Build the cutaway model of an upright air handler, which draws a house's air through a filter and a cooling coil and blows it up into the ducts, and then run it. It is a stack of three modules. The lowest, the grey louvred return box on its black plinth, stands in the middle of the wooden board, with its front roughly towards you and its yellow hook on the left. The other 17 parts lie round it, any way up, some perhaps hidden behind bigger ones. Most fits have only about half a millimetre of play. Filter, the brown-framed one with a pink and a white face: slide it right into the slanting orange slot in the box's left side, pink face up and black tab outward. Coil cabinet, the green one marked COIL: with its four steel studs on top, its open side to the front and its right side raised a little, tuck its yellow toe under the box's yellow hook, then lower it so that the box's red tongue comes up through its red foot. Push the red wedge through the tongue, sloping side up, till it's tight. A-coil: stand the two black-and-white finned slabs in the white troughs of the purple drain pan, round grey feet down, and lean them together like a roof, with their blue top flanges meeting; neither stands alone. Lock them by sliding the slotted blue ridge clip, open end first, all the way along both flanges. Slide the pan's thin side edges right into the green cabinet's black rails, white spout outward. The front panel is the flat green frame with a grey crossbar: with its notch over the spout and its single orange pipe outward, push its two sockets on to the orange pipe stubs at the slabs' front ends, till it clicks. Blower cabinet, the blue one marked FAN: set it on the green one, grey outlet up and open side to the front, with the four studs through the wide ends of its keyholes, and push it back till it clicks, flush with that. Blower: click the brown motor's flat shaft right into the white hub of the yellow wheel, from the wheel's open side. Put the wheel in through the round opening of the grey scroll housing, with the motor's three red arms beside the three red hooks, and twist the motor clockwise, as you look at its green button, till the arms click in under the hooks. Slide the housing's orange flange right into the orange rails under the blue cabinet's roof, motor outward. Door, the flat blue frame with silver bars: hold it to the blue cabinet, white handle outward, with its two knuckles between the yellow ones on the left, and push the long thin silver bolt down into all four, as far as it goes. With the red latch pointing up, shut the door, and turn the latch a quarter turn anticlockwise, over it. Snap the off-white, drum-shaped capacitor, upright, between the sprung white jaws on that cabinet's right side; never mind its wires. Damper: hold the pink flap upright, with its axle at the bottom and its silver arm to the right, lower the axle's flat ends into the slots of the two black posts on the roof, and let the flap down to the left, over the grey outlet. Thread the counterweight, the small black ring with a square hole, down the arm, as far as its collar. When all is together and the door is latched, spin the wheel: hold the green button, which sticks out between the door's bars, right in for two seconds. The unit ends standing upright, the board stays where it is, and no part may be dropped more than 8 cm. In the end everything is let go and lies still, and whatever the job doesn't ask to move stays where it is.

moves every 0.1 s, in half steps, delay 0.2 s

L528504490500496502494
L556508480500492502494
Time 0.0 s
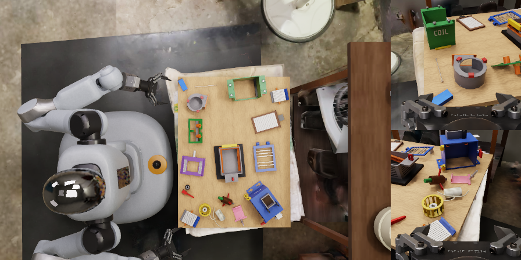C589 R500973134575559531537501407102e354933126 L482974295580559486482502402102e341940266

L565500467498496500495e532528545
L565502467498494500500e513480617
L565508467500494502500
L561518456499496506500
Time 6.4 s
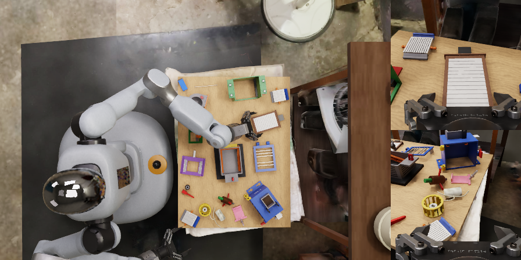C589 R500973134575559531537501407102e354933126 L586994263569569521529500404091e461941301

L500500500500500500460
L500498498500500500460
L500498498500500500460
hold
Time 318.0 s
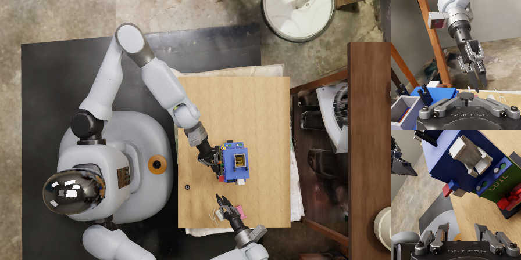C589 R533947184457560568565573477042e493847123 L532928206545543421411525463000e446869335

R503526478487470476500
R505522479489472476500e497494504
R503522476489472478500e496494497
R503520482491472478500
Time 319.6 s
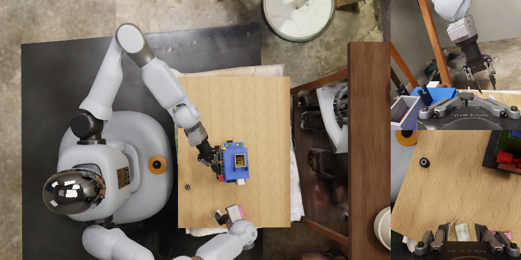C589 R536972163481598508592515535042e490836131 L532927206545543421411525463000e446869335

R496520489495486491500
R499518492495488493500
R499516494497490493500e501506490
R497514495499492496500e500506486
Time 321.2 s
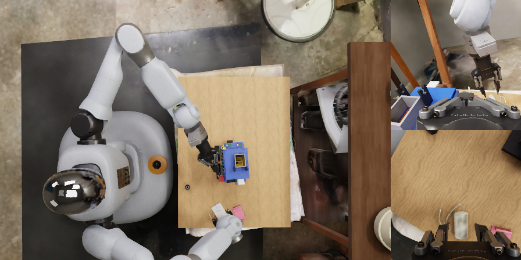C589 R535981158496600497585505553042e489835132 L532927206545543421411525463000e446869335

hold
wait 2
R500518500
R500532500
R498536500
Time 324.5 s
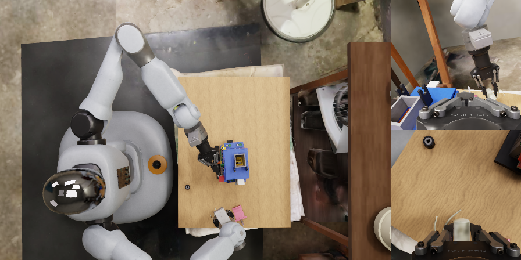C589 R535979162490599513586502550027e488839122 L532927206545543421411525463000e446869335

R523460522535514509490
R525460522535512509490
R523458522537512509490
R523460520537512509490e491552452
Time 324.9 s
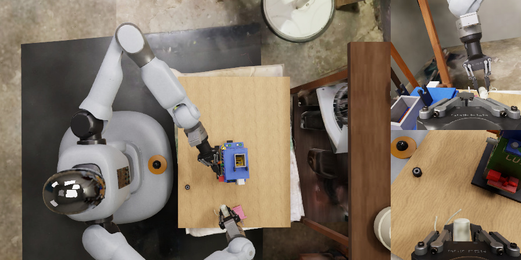C589 R539970168485590540590497543027e485846111 L532927206545543421411525463000e446869335

R521462519535512509490e492556456
R523460524537512509490
R521458523537512511490
R521462519535512511490
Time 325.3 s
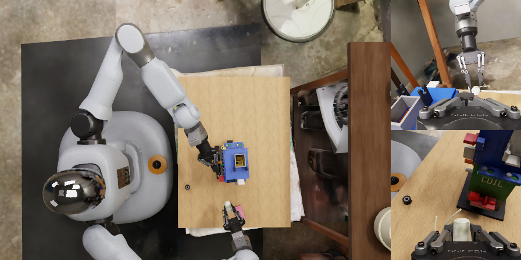C589 R543961173482575564594494534027e484855103 L532927206545543421411525463000e446869335

R521464519535512509490
R521464519535512509490e494564473
R519464519535512511490e494566473
R521458523537512511490
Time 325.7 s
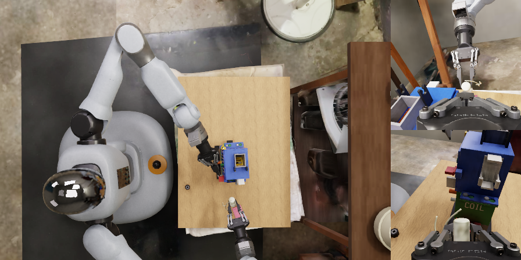C589 R547951179483554582597494525027e484864099 L532927206545543421411525463000e446869335

R519462521537512511490
R517464519537512511490
R515466518535512511490
R517464523535512511490e494562489
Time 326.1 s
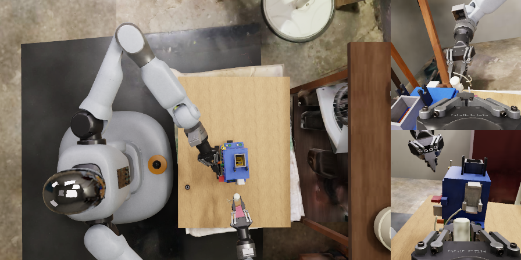C589 R551942184487529595599497515027e484875096 L532927206545543421411525463000e446869335

R517462525535510511490e491566491
R511476520523506507490
R502494512508502501490
R501496510
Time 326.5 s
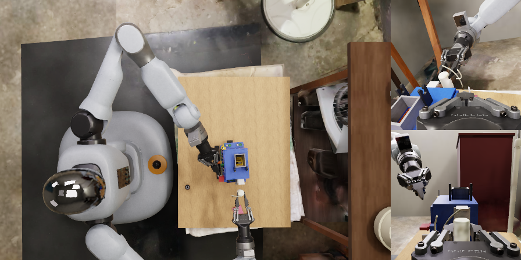C589 R554935189492505600600502508027e484885095 L532927206545543421411525463000e446869335

R500496512502502500490
R500496514e495516495
R498496512e495520495
R500494502
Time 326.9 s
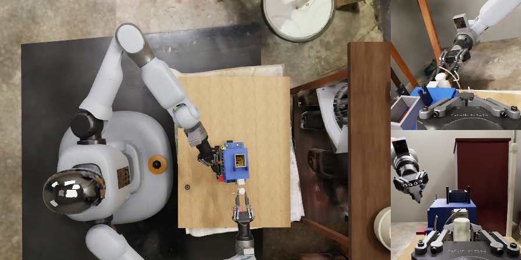C589 R554934191494503600600502506027e484887095 L532927206545543421411525463000e446869335

hold
hold
hold
hold
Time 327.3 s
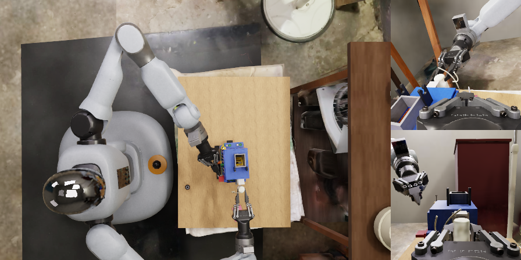C589 R554934193494502600600502506027e483889094 L532927206545543421411525463000e446869335

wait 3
R500502498504500499490
R500502498508500499490
R501504508
R499502518
R499498522
R497498524e500516502
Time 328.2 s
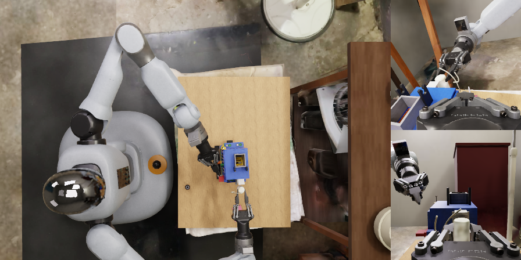C589 R554934193494499600600502506027e483891094 L532927206545543421411525463000e446869335

R497498522e498518500
R497494520
R495496521
R495496521
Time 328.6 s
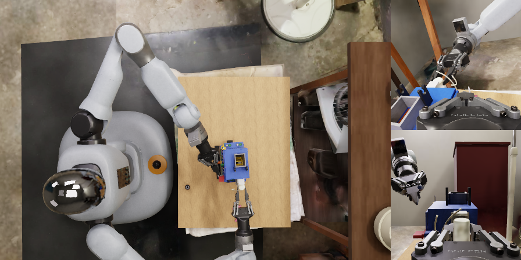C589 R554934195495499600600502505027e483893094 L532927206545543421411525463000e446869335

R495498523
R494498527
R493498523e503514505
R491498519e501514504
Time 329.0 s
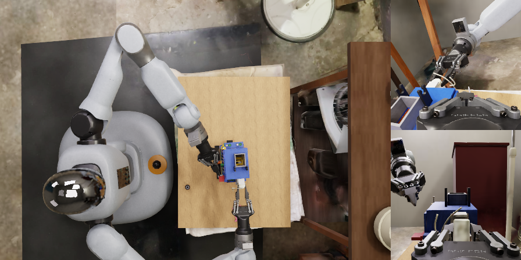C589 R555934197495499600600502505027e483893095 L532927206545543421411525463000e446869335

R492498513
R490498511
R492498511
R492498511
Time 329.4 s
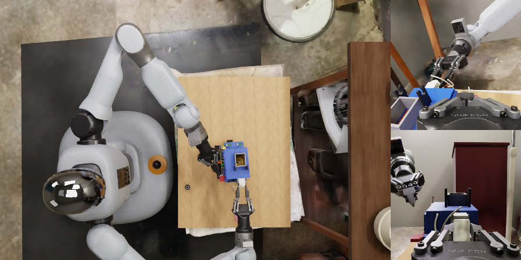C589 R555934198495499600600502505027e483895095 L532927206545543421411525463000e446869335

R492498511
R492498511
R492498511
R492498511
R492498511
R492498511
R492498511
R492498511
R494498501512496500490
R495498493522494499490
R502504486522496499490
R506504485518500499490
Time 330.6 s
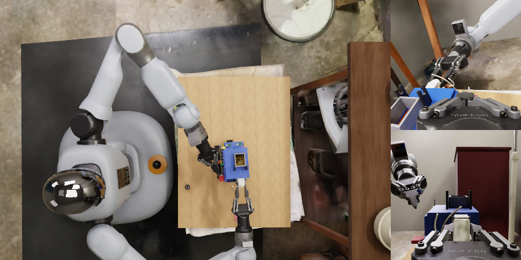C589 R554933198493493600600501507027e483897096 L532927206545543421411525463000e446869335

R507504483514500498490e494550511
R506504485514500500490e494552513
R508502485516502500490
R506504485514500500490
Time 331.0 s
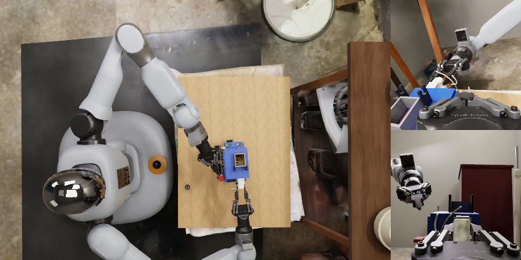C589 R554933196491480598600499509027e484906099 L532927206545543421411525463000e446869335

R506504489510500499490
R512494488510502499490
R509496491506500499490
R507496495
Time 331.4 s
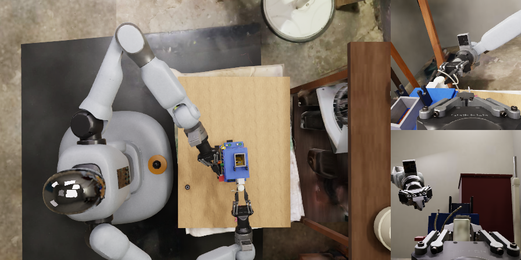C589 R554934194491474596600499509027e481917101 L532927206545543421411525463000e446869335

R503502496
R502504498
R500502498
hold
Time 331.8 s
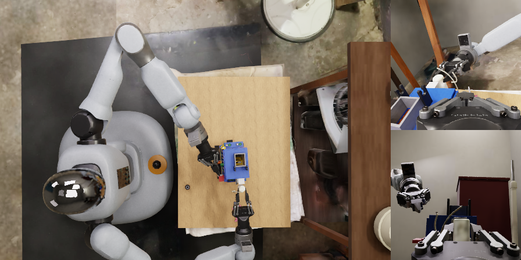C589 R555933193492472596600499508027e479921102 L532927206545543421411525463000e446869335

hold
R500500500506500501490
R498500498510502501490
R497502506508500501490
R498500516
R499496520
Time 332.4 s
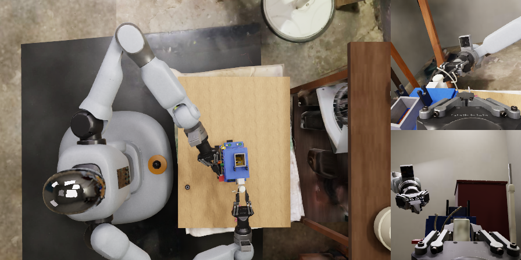C589 R555933193494469595600499506027e478923102 L532927206545543421411525463000e446869335

R499500518
R500500516
R497498518
R495498518
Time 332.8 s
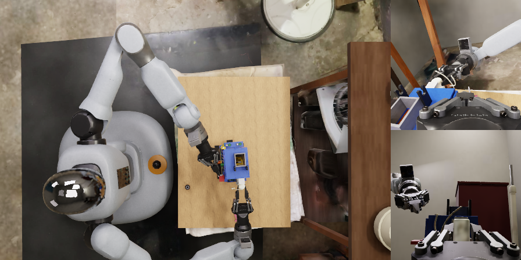C589 R555933196493468594600499507027e478925104 L532927206545543421411525463000e446869335

R495500519
R495500519
R495500519
R496500512
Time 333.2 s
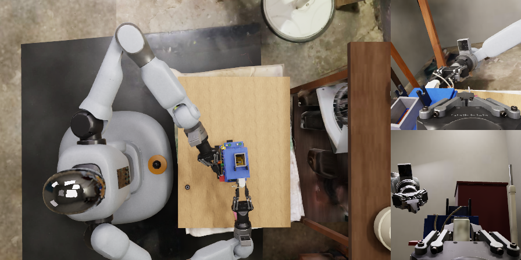C589 R555933199493468594600499507027e479925104 L532927206545543421411525463000e446869335

R497500506e494508501
Re494508499
hold
hold
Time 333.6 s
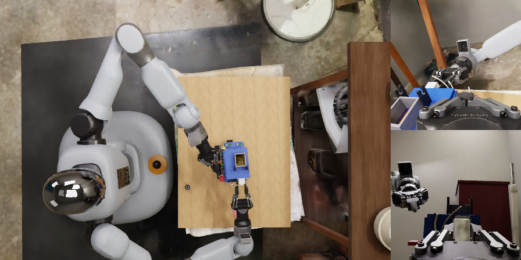C589 R554933200493468595600499507027e479925105 L532927206545543421411525463000e446869335

hold
R500498502500500500514
R500498502500500500514
R500498502500500500511
hold
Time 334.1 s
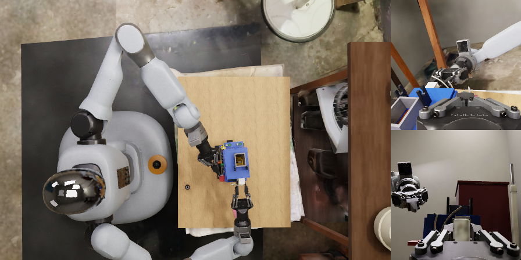C589 R554933201493468594600499507031e478926105 L532927206545543421411525463000e446869335

hold
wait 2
R500478484
R501456468
R507468454482498495510
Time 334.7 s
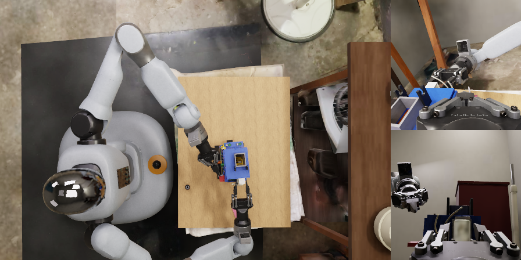C589 R554933201493468594600499507038e478925104 L532927206545543421411525463000e446869335

R507492453467496491510
R507510454463496491507
R506522458463494491500
R506534460463494491500
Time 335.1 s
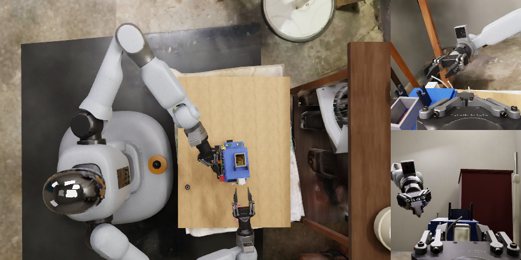C589 R554930193490483598599498510047e478918099 L532927206545543421411525463000e446869335

R510534457463496491500
R508540457463496493500
R508542457465496493500
R506546456465494493500
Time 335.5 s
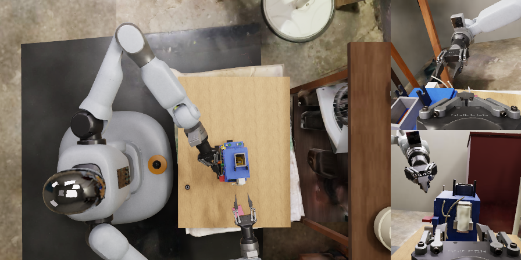C589 R555938186485511598599495516048e479910096 L532927206545543421411525463000e446869335

R506550456463494493500
R508548459463496491500
R508546459463496491500
R506548458463494493500
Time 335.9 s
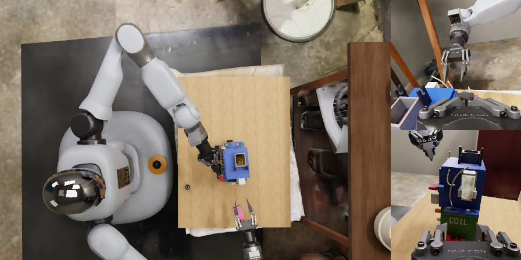C589 R556949178482537591598495521048e481903096 L532927206545543421411525463000e446869335

R506548460465494493500
R506554462465494493500
R503558464463494493500
R503558468465494493500e511470506
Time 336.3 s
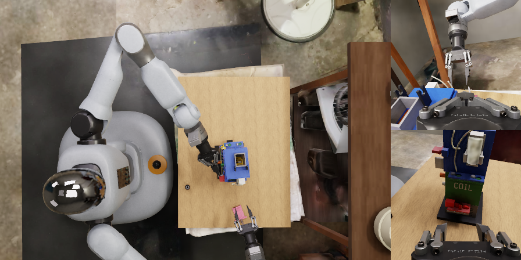C589 R557960169482561577596495526048e483898096 L532927206545543421411525463000e446869335

R502552474473494494500e511472506
R500544476477494495500
R499538480482496497500
R500530488486498498500
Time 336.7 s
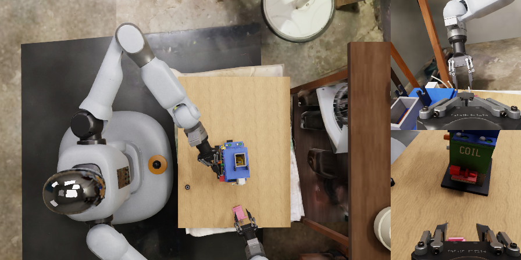C589 R558972163483578560595497531048e485894097 L532927206545543421411525463000e446869335

R500526488488498498500
R499520490492498499500
R501516494494498499500e507482505
R501514494494498499500e507480505
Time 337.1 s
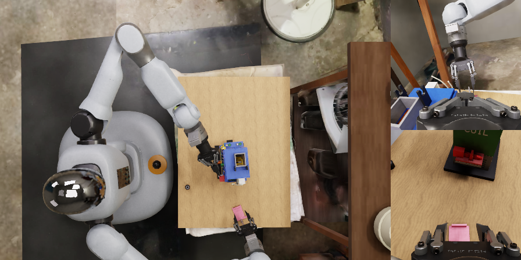C589 R558978160483584552595498532048e486893097 L532927206545543421411525463000e446869335

R501512490492498499500
R501512490494500499500
R499512494494500499500
R499512494
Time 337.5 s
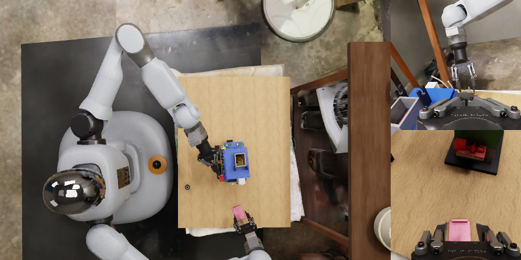C589 R558980159484586548594499533048e487890099 L532927206545543421411525463000e446869335

R498506498
Re504488503
Re504488503
R501500496
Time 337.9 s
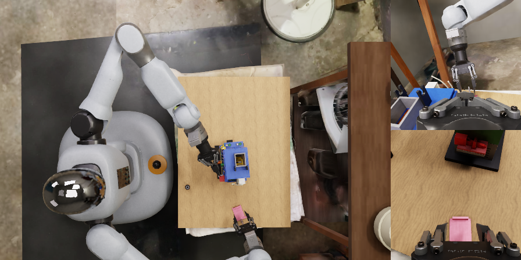C589 R558982159484587547594499533048e487890099 L532927206545543421411525463000e446869335

hold
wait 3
R499514508
R496528516
R489534517
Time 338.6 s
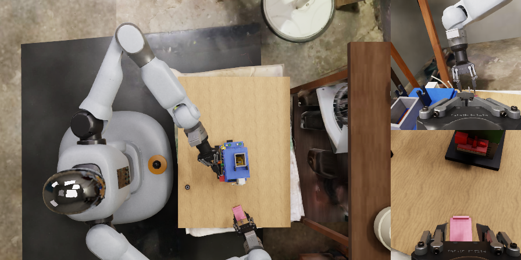C589 R558982159484587547594499533048e487889099 L532927206545543421411525463000e446869335

R491526509
R493520507
R495518507
R493518505
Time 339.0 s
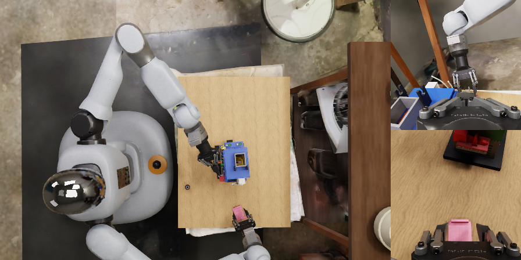C589 R558987162484587547594499533048e488891100 L532927206545543421411525463000e446869335

R493514503
R493514505e505492505
R495516505e505492505
R493514503
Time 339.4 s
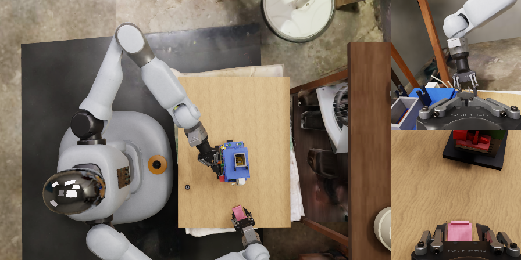C589 R557989163484587547594499533048e489892101 L532927206545543421411525463000e446869335

R497510506
R495506503500500500460
R496506501500500500460
R496504499498500500464
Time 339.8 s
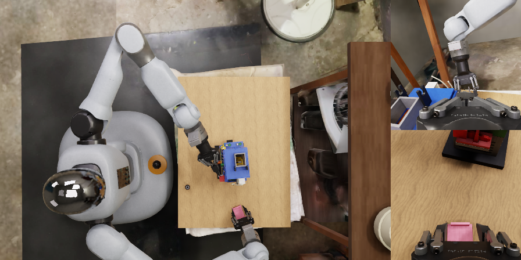C589 R557991164484587547594499533042e489891102 L532927206545543421411525463000e446869335

R496504497498500500470
R496504497500500502470
R497504495500500502470
R497504495
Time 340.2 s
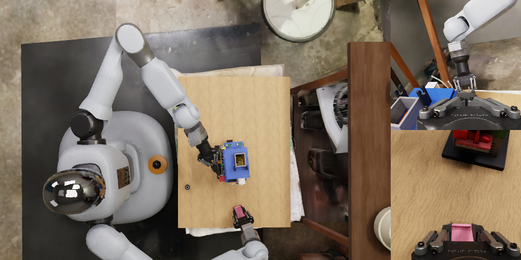C589 R557991164485587546594499534031e489891102 L532927206545543421411525463000e446869335

R496504497
R496504497
R496504497
R496504497
R496504497
R498504498
R498504498
R498504498
R498504498
R498504498
R498504498
R498504498
R498474498 L500496512497486504500
R498444498 L502492525495474509500
R506442501 L496492514495482507500
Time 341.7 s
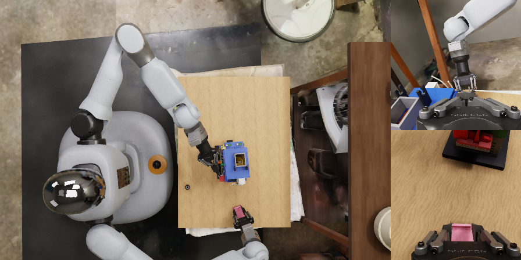C589 R556991164484587546594500534031e489890102 L532927207546543422411524461000e446870336

R508436513508500497490 L497490510495486505500
R503428521514502500490 L500492516495482507500
R507416521516504500490 L499490518495480507500
R508442513510502499490 L499492510497490504500
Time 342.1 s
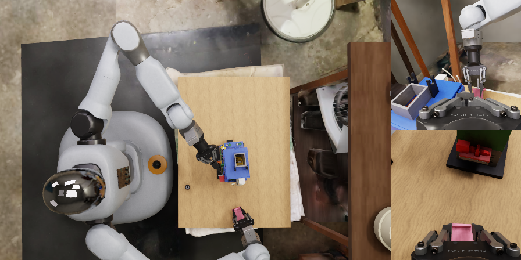C589 R555982164482586548594500534031e488887099 L533926211555543428417517447000e442870337

R508444517514502500490 L499492510497490504500
R502432527522502503490 L502494516495482505500
R508420525524504501490 L499492518495480507500
R510446516514504500490 L497494510497488506500
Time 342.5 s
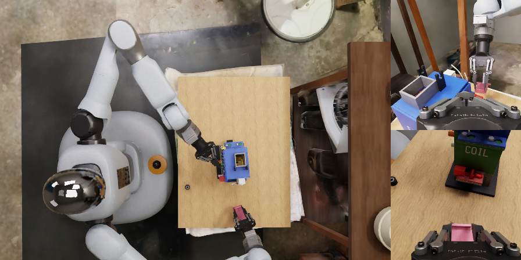C589 R555970168481580557595499532031e486885097 L533925214561543434423512437000e439871338

R508446517516502500490 L501492510497488504500
R502430527524502503490 L502492516495482507500
R506426527526504502490 L499490518495480507500
R504428527526506502490e493492493 L499488518495478507500
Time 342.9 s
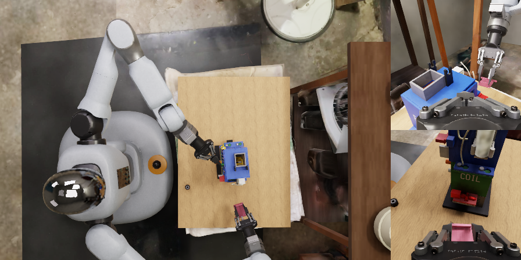C589 R555958173480571567595498531031e485885096 L533925218566545440431506428000e438871339

R502428531528506504490e493494493 L499490520493478507500
R503440523522504503490 L500490514495482505500
R502438527526502504490 L499492506497492504500
R501432533532504505490 L498492498
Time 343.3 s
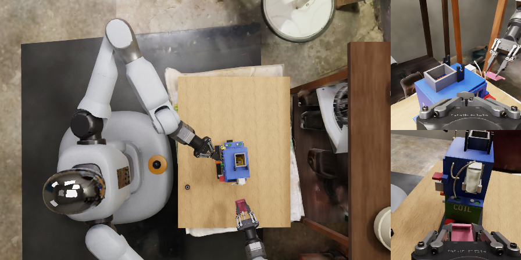C589 R555945178480557580596495527031e484885095 L534923223573547450444499417000e438871339

R503450523522504503490
R500450524524504503490
R499434536532504505490
R498452526522502503490
